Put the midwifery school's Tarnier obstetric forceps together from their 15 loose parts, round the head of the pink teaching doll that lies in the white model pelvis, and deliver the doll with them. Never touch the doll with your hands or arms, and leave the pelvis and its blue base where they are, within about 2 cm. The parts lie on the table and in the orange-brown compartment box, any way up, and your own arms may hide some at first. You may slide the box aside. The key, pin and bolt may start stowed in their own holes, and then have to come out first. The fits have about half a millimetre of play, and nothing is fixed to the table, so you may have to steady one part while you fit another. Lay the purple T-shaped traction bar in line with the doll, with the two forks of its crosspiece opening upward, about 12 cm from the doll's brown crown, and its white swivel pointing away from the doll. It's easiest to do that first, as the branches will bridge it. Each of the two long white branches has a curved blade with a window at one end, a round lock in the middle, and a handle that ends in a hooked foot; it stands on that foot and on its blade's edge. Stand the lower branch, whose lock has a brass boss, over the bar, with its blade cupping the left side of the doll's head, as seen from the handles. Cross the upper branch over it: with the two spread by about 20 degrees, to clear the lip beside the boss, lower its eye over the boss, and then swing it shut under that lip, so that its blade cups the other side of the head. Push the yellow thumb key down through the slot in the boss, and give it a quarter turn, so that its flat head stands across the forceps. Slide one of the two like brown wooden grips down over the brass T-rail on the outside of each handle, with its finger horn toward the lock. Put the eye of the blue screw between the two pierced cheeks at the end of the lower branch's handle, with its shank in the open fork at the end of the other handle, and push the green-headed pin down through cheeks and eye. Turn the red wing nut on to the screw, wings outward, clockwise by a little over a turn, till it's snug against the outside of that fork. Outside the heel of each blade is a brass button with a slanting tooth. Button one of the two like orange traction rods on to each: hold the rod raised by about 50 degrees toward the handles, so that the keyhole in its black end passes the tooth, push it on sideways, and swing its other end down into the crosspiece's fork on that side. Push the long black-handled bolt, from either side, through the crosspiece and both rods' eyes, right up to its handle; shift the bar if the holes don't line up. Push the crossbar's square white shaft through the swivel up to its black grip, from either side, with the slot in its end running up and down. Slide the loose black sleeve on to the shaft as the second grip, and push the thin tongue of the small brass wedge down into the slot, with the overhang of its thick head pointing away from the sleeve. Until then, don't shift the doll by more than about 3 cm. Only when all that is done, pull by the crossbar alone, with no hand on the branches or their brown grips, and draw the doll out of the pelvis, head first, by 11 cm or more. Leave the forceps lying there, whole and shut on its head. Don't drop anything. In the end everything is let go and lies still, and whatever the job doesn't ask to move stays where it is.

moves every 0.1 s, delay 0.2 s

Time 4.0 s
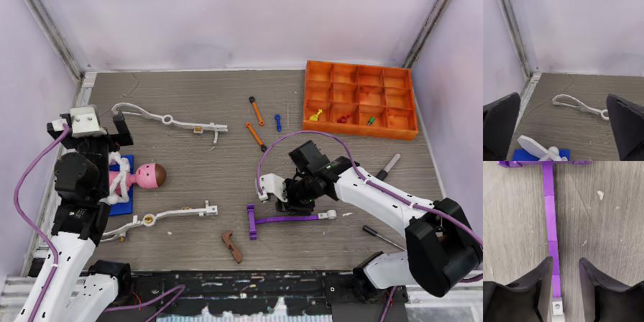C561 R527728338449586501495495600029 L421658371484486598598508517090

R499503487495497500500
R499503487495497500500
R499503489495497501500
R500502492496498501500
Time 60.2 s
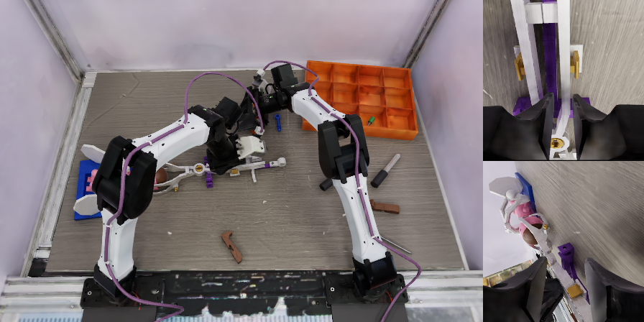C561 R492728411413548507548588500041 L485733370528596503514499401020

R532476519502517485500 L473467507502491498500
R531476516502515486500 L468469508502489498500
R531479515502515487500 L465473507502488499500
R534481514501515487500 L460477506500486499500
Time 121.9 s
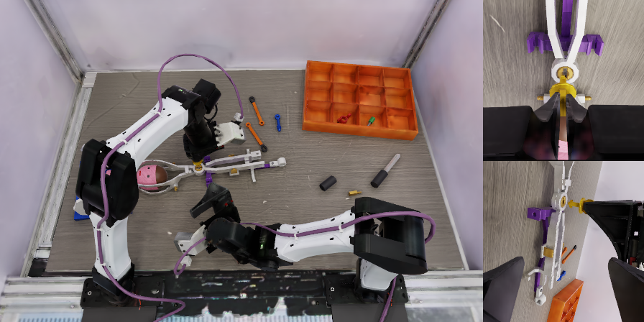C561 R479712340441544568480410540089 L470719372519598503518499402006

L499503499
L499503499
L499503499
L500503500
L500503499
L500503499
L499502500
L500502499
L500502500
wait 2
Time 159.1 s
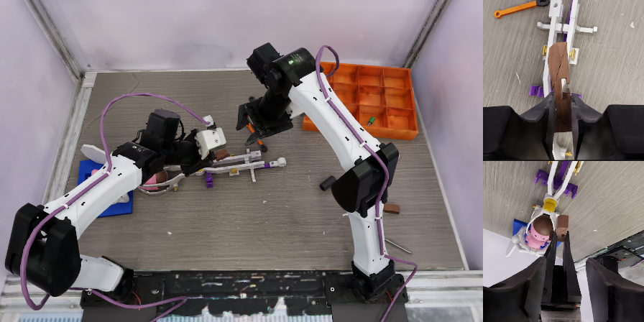C561 R499688373473596507544519412043 L480707364571561535531517407016

R488511495494504503500
R491513489494504502500
R493512486494503501500
R493506485496502501500
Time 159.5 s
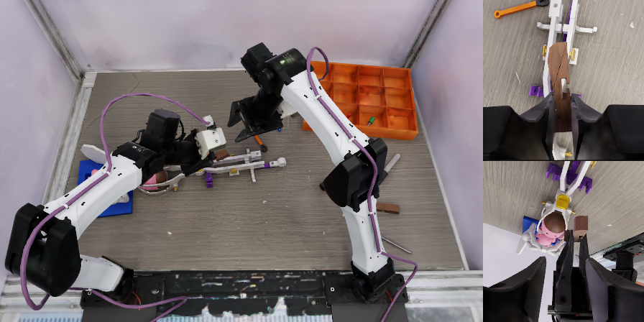C561 R495693376470595505540518410043 L480707364571561535531517407016

R495498487498502502500
R497496487498502502500
R499496487498502502500
R499497486498502501500
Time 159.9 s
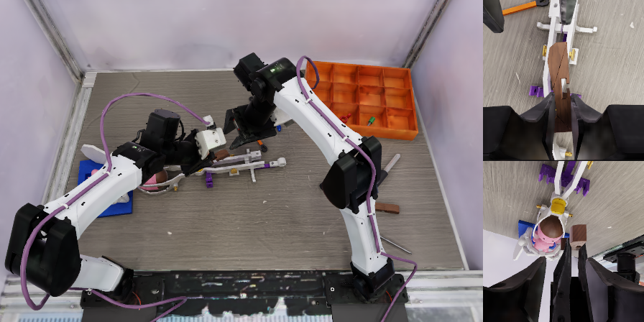C561 R491697374469595504540517410043 L480707364571561535531517407016

R500497486497502501500
R502495488497501501500
R504495490497501500500
R506494490497502500500
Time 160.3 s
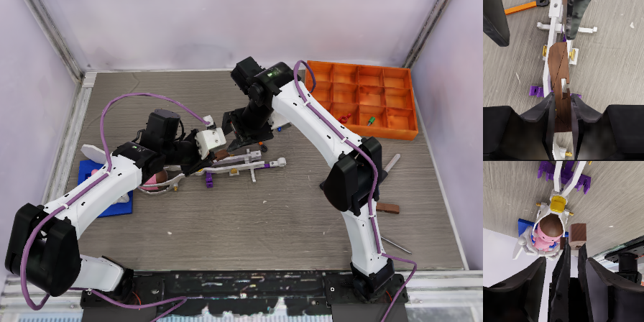C561 R490697373468595504539517410043 L480706365571561535531517407016

R506494490497502500500
R506495490497501500500
R506495491
R505496492
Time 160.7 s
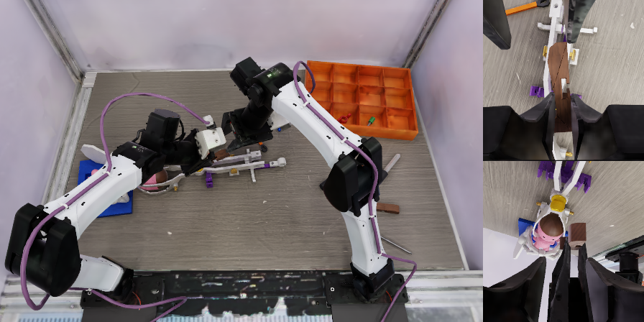C561 R490697373468595504538517409043 L480706365571561535531517407016

R504500494
R503502496
R502503498
R501503500
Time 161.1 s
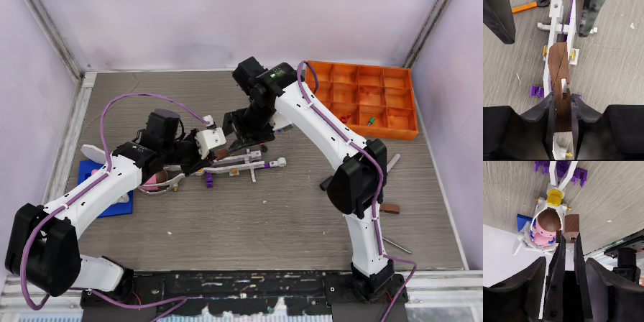C561 R490695371467594503538516409043 L480706365571561535531517407016

R501502501
R500502501
R500502501
R500502502
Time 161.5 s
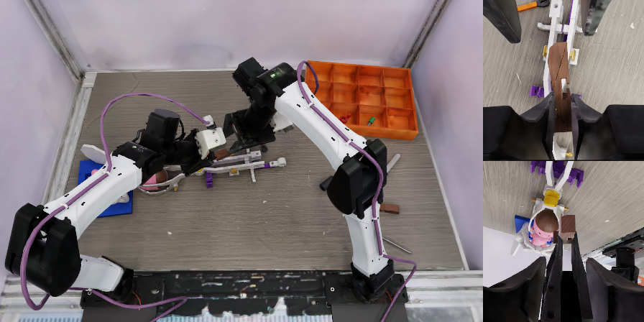C561 R491696370468595502538515409043 L480706365571561535531517407016

R500502502
R500502501
R500502501
R500502501
R500502501
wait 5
R496507500501501499500
R493513499502501498500
R492516500
R491513501503501499500
R492505503504501501500
R494504505504501501500
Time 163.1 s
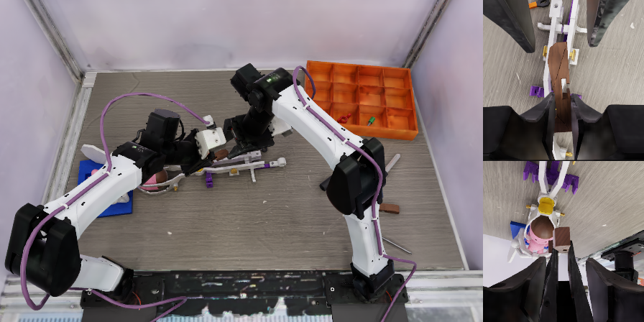C561 R490701369470595500539513409043 L480706365571561535531517407016

R494503505503501501500
R494502504503501500500
R494504503503501500500
R494507502
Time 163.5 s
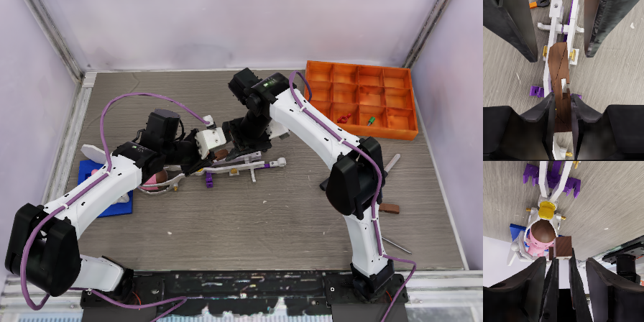C561 R489703370469595501538514409043 L480706365571561535531517407016

R494509501
R495506502
R495503502
R496501502
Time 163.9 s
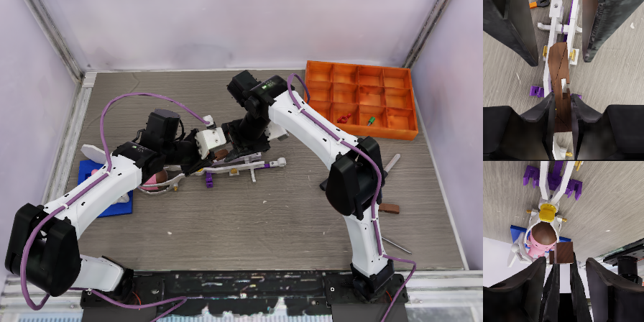C561 R488705370469595502538514409043 L480706365571561535531517407016

R497500502
R497500501
R498501501
R498500501
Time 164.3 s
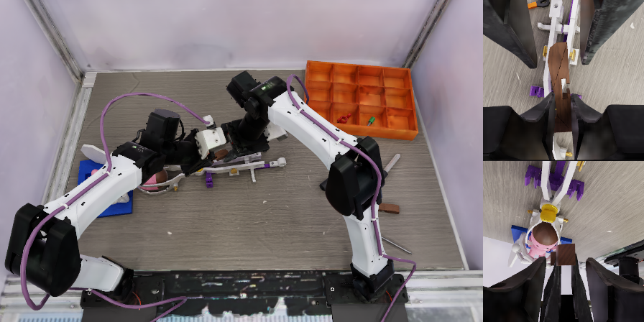C561 R488705370469595502538515409043 L480706365571561535531517407016

hold
hold
R500500501500500500460
R500500500500500500460
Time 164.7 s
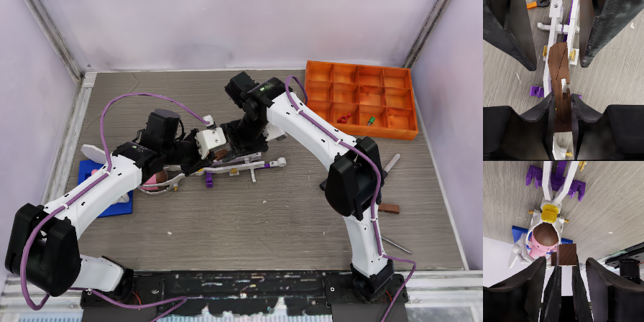C561 R487705370469595504537516409043 L480706365571561535531517407016

R500500500500500500471
R500500500500500500483
R500500500500500500483
R499500500500500500483
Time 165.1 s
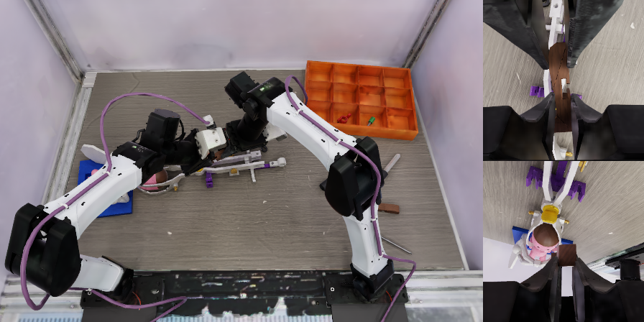C561 R487705370469595504537516409018 L480706365571561535531517407016

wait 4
L499500500500500500514
L500500500500500500509
L500500499500500500508
hold
hold
hold
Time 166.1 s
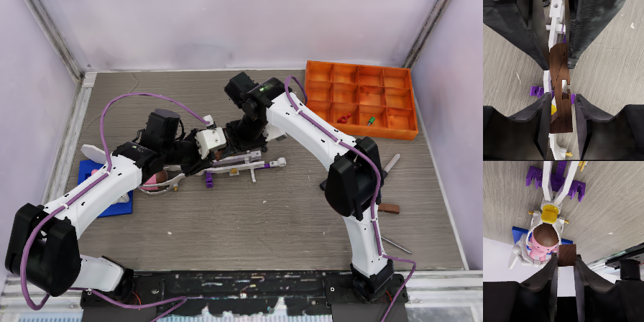C561 R487705370470595504537516409018 L480706365571561535531517407024

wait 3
L493495497
L487490493
L482485490
L477480489
L482484491
L489491494
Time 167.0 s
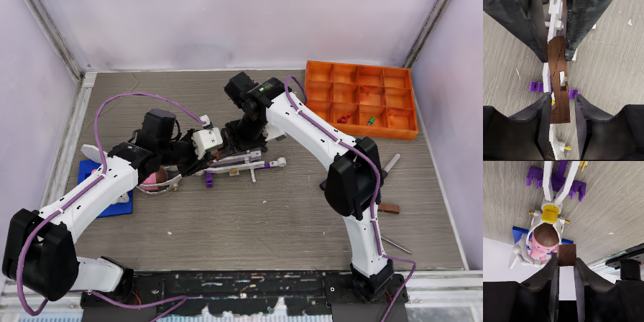C561 R487705370470595504537516409018 L478704363571561535532517407024

L495497496
L497500497
L497499499
L497499500
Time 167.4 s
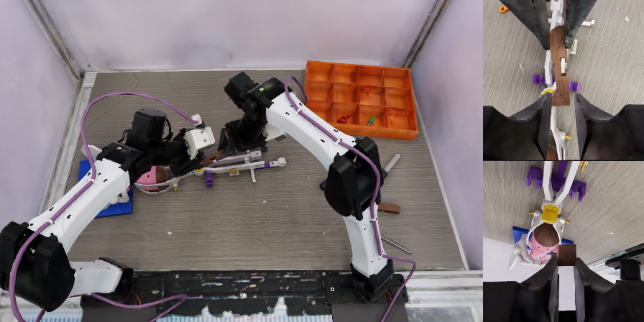C561 R487705370470595504537516409018 L475701361571561535532517407024

L497498500
L498498501
L499498501
hold
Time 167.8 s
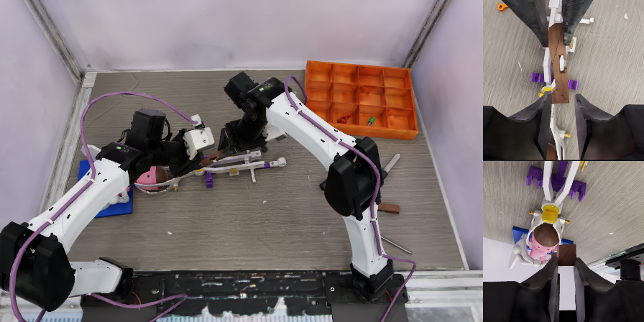C561 R487705370470595504537516409018 L474701361571561535531517407024

hold
hold
hold
R502503503499501501490 L499498499500500500540
R504506506498502502490 L497497499500500500540
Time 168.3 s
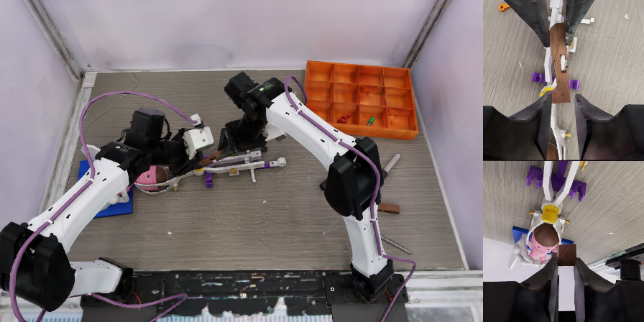C561 R487705370470595504537516409018 L474701361571561535531517407024

R508515515494505505490 L498502506503501502540
R512525522491507507490 L500507513506503504527
R518533528487509509490 L505519522509506507522
R520537528486510510490 L509529531511507510510
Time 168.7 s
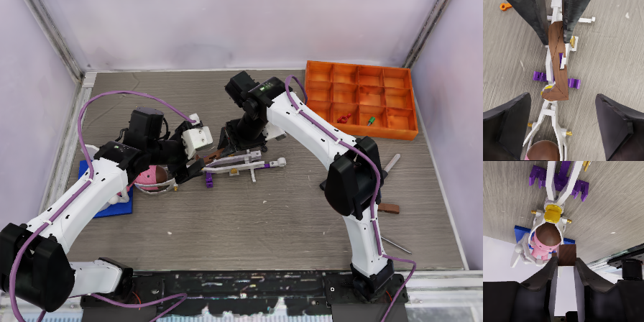C561 R488707373467594503535515407018 L474701362571561535530519407079

R514529520488508511490 L510530532511507510500
R510522513490506511490 L510527531512506510500
R506516509492504510490 L511520528513506508500
R505514507493504510490 L511517525513506507500
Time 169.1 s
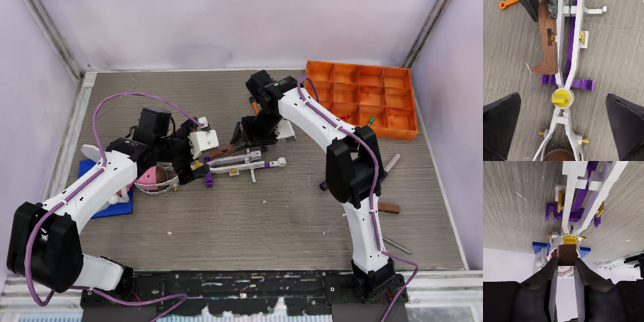C561 R495717382461592497524507403018 L474710368568565533522525406089

R506514506493504508490 L510516522512505507500
R506514504493503507490 L509514519510504506500
R504510502495502506490 L508511515508502505500
R502510500495502505490 L506508511506501504500
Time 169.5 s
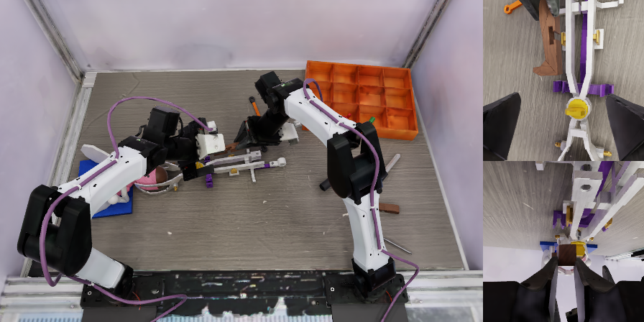C561 R497720385456590495520504402018 L476714373567565535516533407089

R501511498496501504490 L504505508505500503500
R501512497496501503490 L504504506504500502500
R503514497496501503490 L504505505503500502500
R503515497495501503490 L503505504
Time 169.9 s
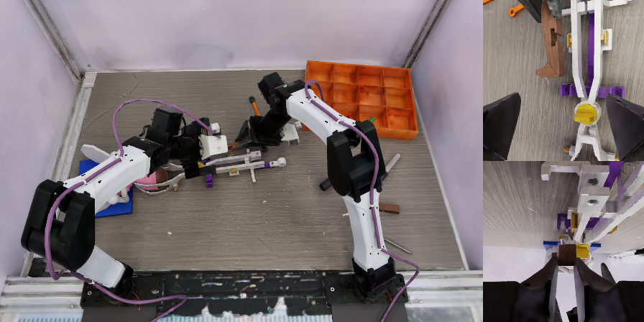C561 R497723386454588495519504402018 L477715375567565537513538408089

R503512497496501503490 L502506502
R503509498496501503490 L501506501
R503506496496501503490 L500504500
R502504496496501503490 L500503499
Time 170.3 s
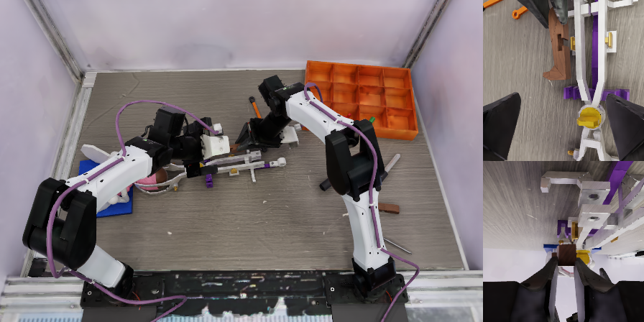C561 R497726386453588494519503402018 L478716377566565538513540409089

R502504496496501502490 L499503498
R502504496496501502490 L499503498
R502504496497501502490 L499503497
R502503497 L499503498
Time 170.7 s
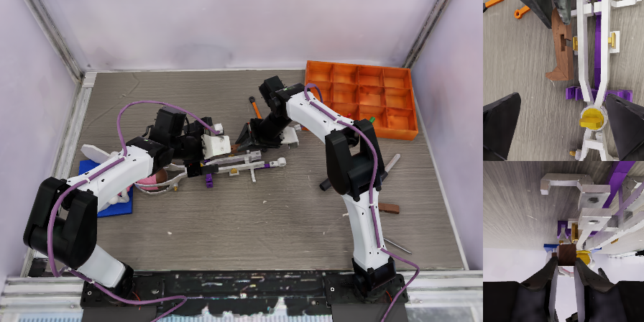C561 R497726386452588493519502402018 L478716377565565539513541410089

R501501498 L499503498
R499497501 L499503498
R499497501 L499503498
R499497501 L499503498
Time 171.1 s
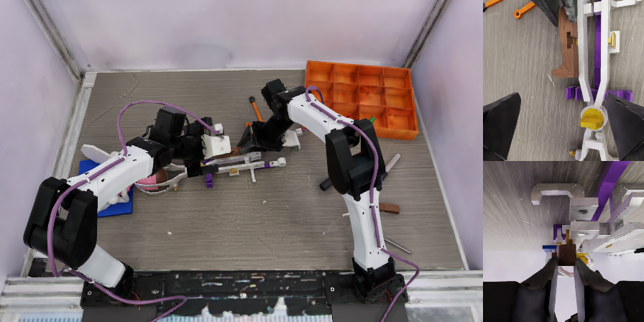C561 R498727385452587491518500402018 L478716377565565539513541410089

R499497501 L499502498
R500498501 L500501498
R500498501
R500498501
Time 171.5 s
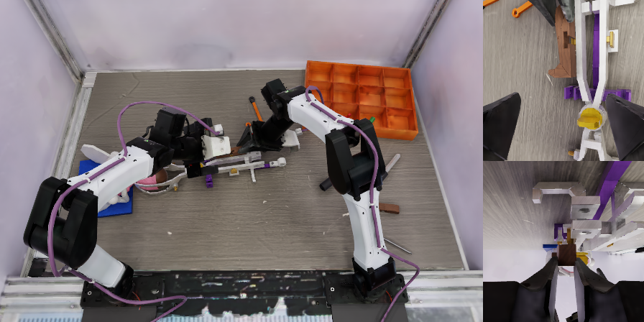C561 R498727386451587492517501402018 L478717376565566538513540409089

R500498501
R500498501
R500498501
R500498501
R500498501
R500498500
R500498501
R500498500
R500498500
hold
R500499501
R500500502
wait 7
R501502500
R501503500
R501505500
R501505500
R501504500
R501504500
R501505499
R501505499
R501504499
R501505498
R501505498
R501505498
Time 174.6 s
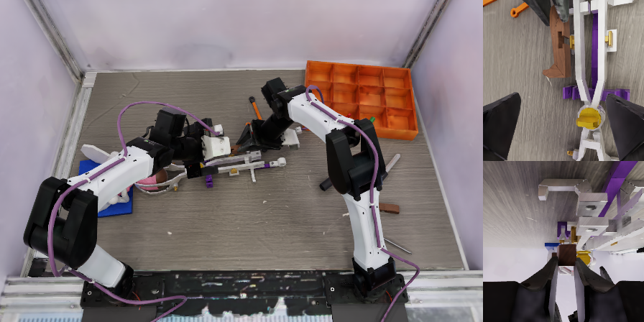C561 R497727386450587493517502402018 L478717376565566538513540409089

R501504498
R501504498
R501503499
R501502499
hold
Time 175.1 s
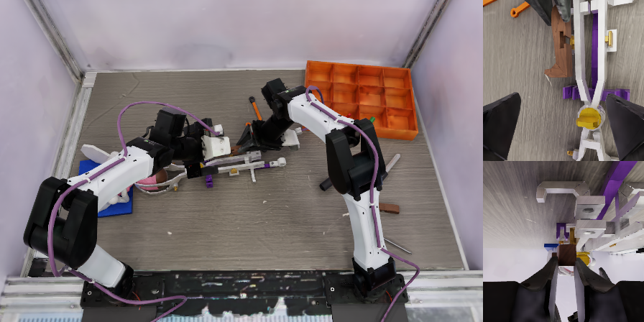C561 R498727386451587492517501402018 L478717376565566538513540409089

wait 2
R500502500
R500503500
R500503500
R500502500
hold
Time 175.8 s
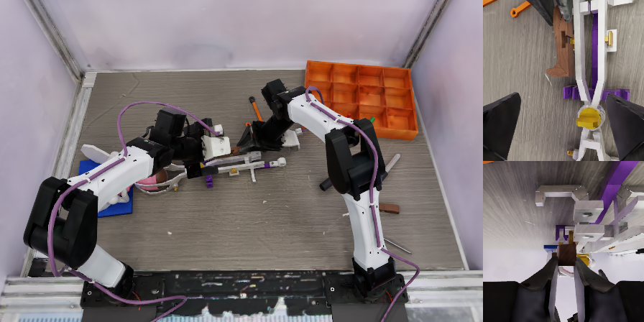C561 R498728386451587492517500402018 L478717376565566538513540409089

hold
hold
R500501500
R500502500
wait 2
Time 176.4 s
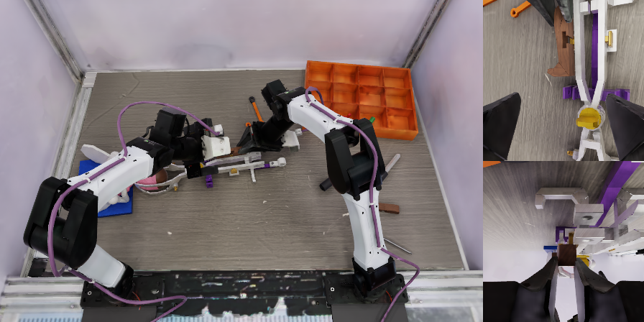C561 R498729386451587492517501402018 L478717376565566538513540409089

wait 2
R500503500
R500506500
R500506500
R500505500
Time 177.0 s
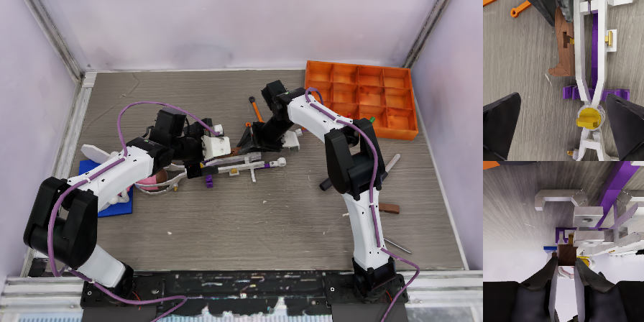C561 R498729386451587492517501402018 L478717376565566538513540409089

hold
hold
hold
hold
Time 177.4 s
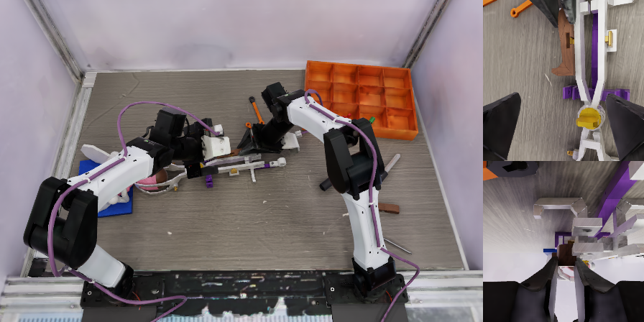C561 R498731386451587492517501402018 L478717376565566538513540409089

R500499500500500500514
R500499500500500500507
R500499500500500500506
hold
hold
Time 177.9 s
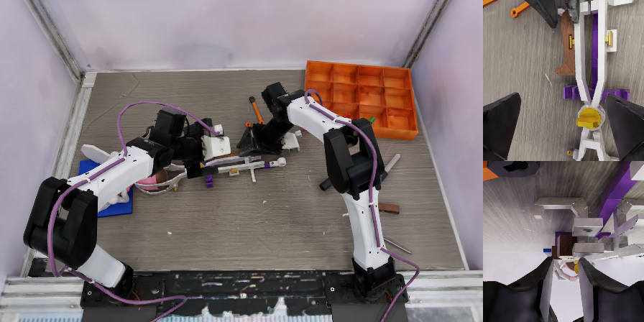C561 R498731386451587492517501402025 L478717376565566538513540409089

hold
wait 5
R500496500500500500513 L493498502498498500500
R500493500500500500513 L487496504497495500500
R508489500500501497510 L474490506495491499500
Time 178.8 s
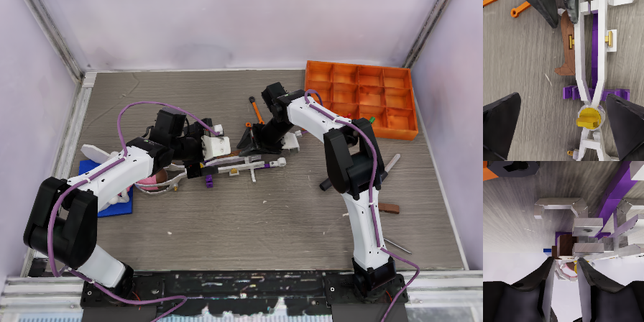C561 R498731386451587492517501402028 L478717376565566538513540409089

R517484500501503494500 L462483510494486497500
R520482501502503493500 L460480512494485497500
R531479500504505490500 L460477511494485496500
R539477498505506488500 L463478507493486496500
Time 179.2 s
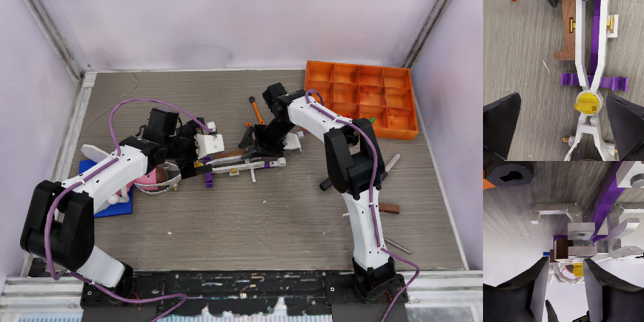C561 R501732385455589491516498401037 L469715377562568540521535409089

R547477495505507485500 L460480504491485495500
R551481491504507483500 L459482502491484495500
R551485488503507482500 L460484500491484495500
R551489485502506482500 L462486498491484495500
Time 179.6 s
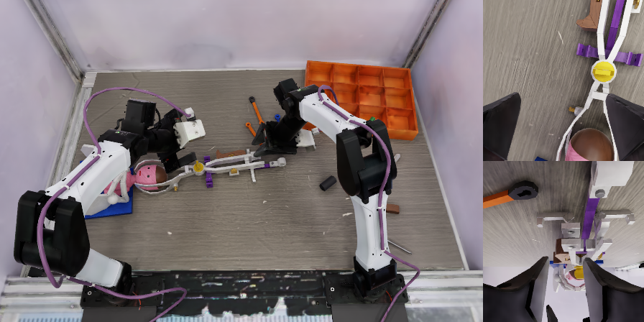C561 R511727385463593496510500400037 L460711378559568544533529410089

R539490488501504486500 L472488498493488495500
R539490487501504486500 L473489498494488495500
R541489485501504485500 L472490497494487495500
R547489481501505483500 L466489496494485494500
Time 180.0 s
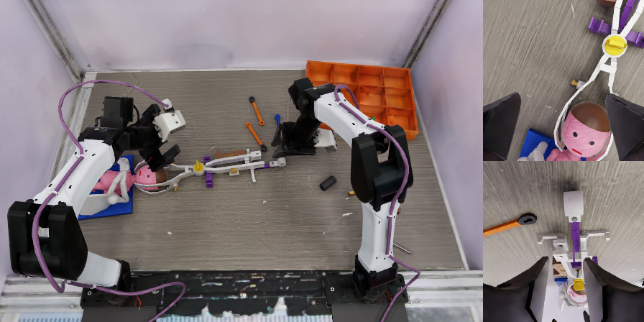C561 R525725383478598499503500400037 L449708377554570547547521414089

R539487484502504486500 L472490498495488495500
R540487484502504486500 L473491496495488495500
R541489481501504485500 L474494495494488494500
R547490477500505483500 L469494493494485494500
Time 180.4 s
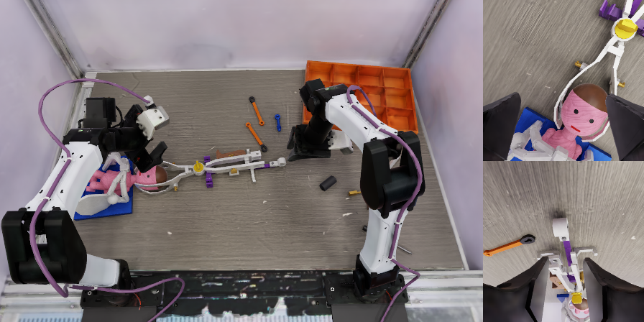C561 R537723379491600501499501400037 L440707375551570550558514420089

R539490481500504485500 L474494495496488495500
R540489480500504485500 L476495493495488494500
R541490478500503484500 L477498491494488493500
R547492472499504482500 L472501488493485492500
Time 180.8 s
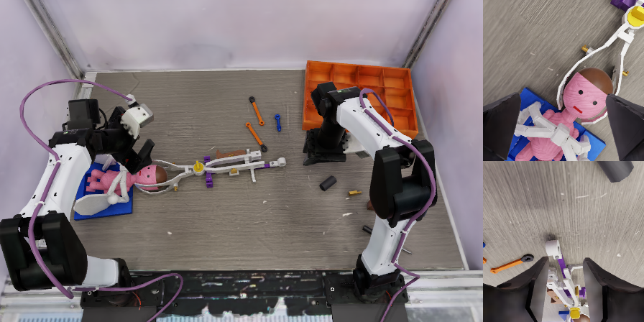C561 R547721375502600501495501400037 L433706374548570553567510426089

R539491477499503485500 L477501490494488494500
R539492477499503485500 L488502492496492495500
R541494475499503484500 L496503494496496497500
R546497469498503482500 L499504496496498497500
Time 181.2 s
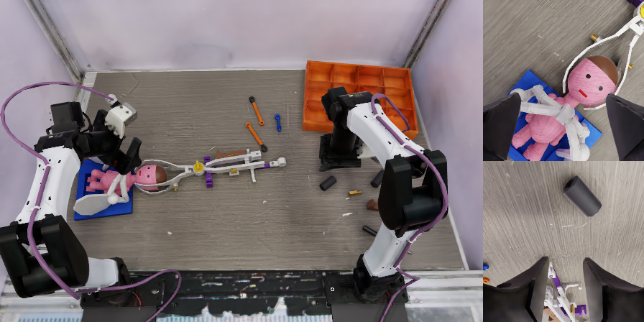C561 R558719369515599500491502400037 L425705372544570556576504435089

R539495475498502484500 L498503497497498498500
R538497476499502484500 L498503498497498498500
R539502475498502483500 L497503498498498498500
R542507470497503482500 L497502499498498498500
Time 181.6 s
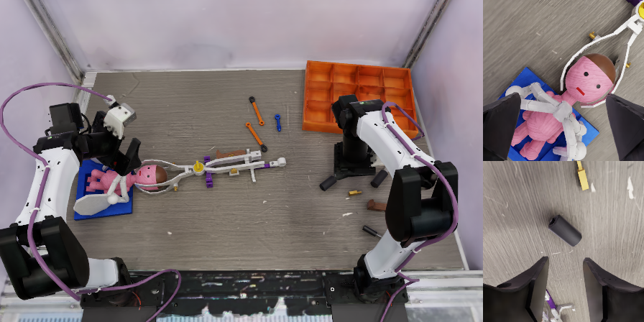C561 R568719362527596498487501401037 L426705371545570556576503435089

R536503478499502484500 L498502499
R530505484501501486500 L499502499
R524507488502500488500 L500502500
R522509489501500489500 L500502501
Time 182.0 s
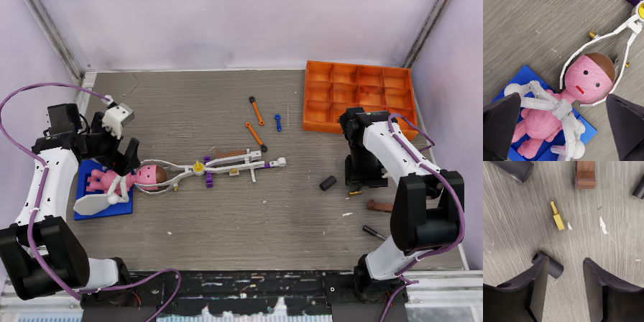C561 R577723354538592493484499401037 L425705371545570556577501437089

R520508491502500490500 L499502501
R518505495502500491500 L499502501
R515503495502500492500
R514501497502500493500
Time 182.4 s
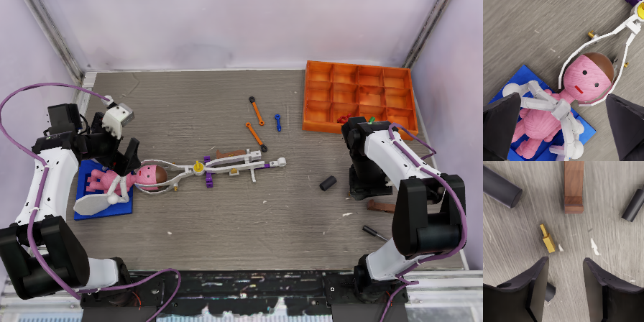C561 R582727350543590491483498401037 L425705371545570555578500437089

R513501496502500493500
R513501495502500493500
R513501495502499493500
R512500497502499494500
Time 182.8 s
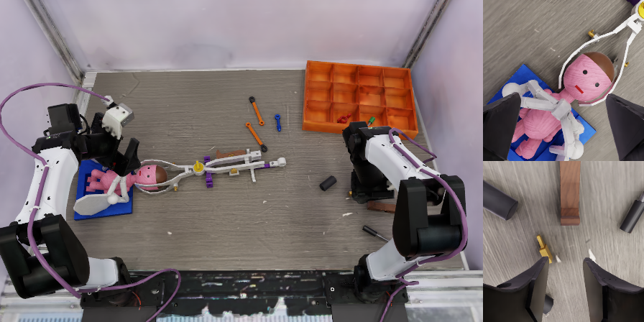C561 R583729348546589491483499401037 L425706371545570555578500437089

R510498499502499494500
R509496500502500495500
R507496500501499495500
R507496499501499495500
